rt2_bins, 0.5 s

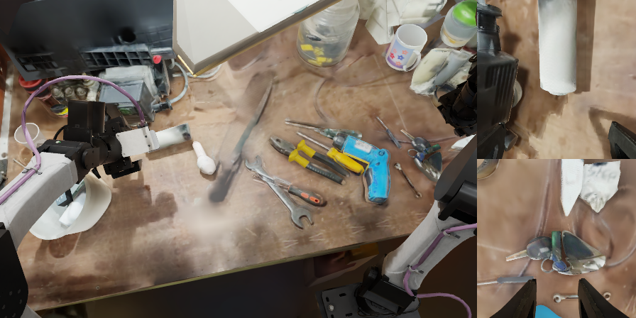R 314 -599 143, 6 -27 -96, -98 -19 0, 30. L 433 146 106, 48 -32 -82, -88 -13 -46, 74. Camera -18 -19 857, 44 -9 -90, -20 -98 0

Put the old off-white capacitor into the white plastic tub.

0 128 128 128 128 128 128 167 150 114 83 127 130 129 45
